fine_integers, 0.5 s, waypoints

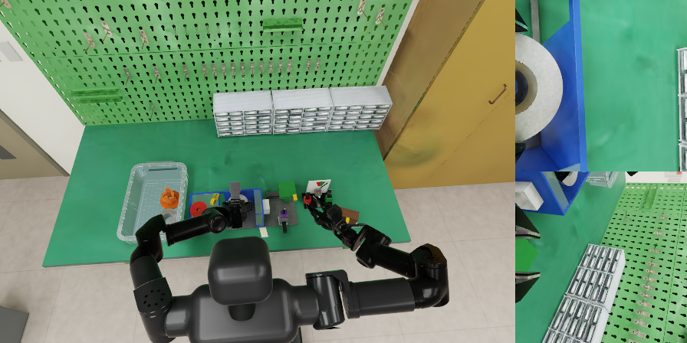R 423 -299 294, 84 48 -25, 53 -83 18, 34. L 524 17 136, 65 -3 -76, -4 -100 0, 100. Camera -109 -39 1425, 53 -3 -85, -8 -100 -1
42300,-29903,29428,-21968,-8031,-17791,3359,52450,1733,13589,29310,-639,10892,9950

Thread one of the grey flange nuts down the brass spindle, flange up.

42284,-29901,29384,-21979,-8025,-17786,3373,52024,1772,8562,29433,-680,10731,8418
